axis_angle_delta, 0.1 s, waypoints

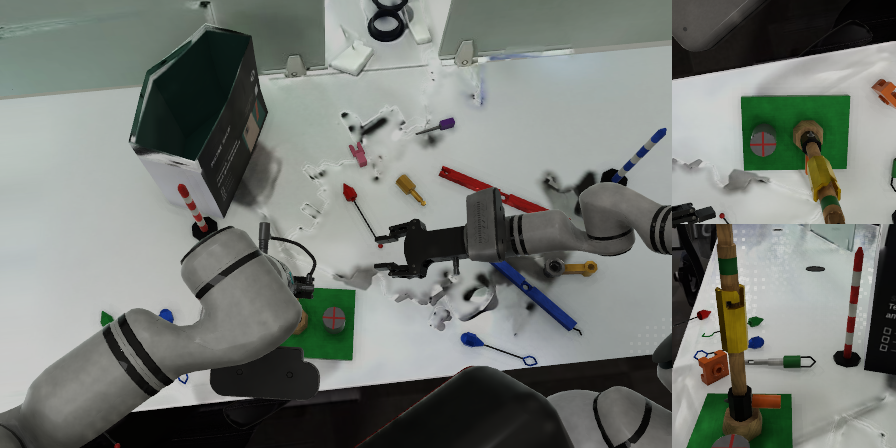R 329 -186 106, 52 69 -51, 80 -59 2, 39. L 330 -10 275, 21 -16 -97, 62 79 1, 25. Camera 124 49 1017, 30 -20 -93, -57 -82 0

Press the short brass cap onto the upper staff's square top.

right position: -0.6 -4.4 -2.0; rotation: 0.04 0.04 -1.00 13.3; gripper: 4.0
left position: 0.0 0.0 0.0; rotation: 0.86 -0.42 -0.28 0.4; gripper: 2.6
